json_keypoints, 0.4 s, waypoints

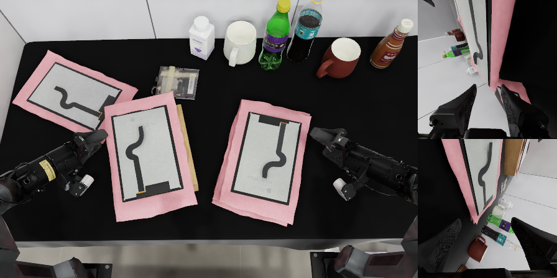R 286 -278 91, 63 62 -47, 15 50 85, 100. L 314 259 94, 64 -63 -44, -8 51 -86, 49. Camera -11 -3 857, 39 0 -92, -4 -100 -1
{"right": {"points": [210.7, -351.9, 147.4, 277.5, -307.5, 39.9, 294.9, -247.7, 142.1]}, "left": {"points": [237.9, 334.8, 145.9, 311.6, 276.1, 63.9, 317.3, 241.1, 123.3]}}

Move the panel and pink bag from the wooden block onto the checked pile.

{"right": {"points": [210.7, -352.0, 147.3, 277.5, -307.7, 39.8, 295.0, -247.9, 142.2]}, "left": {"points": [233.7, 333.9, 141.0, 304.3, 275.5, 56.0, 312.3, 240.0, 116.0]}}
